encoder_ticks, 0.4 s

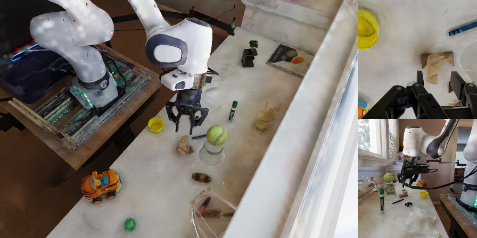R joints -44 -7 52 -151 -35 148 106, 443 -3 88, 14 -38 -92, 93 37 -1, 44. Camera 665 -355 745, -33 47 -82, 82 57 0
1545,1965,2636,326,1646,3728,3258,44

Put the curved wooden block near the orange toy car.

1535,1972,2643,336,1635,3728,3269,44
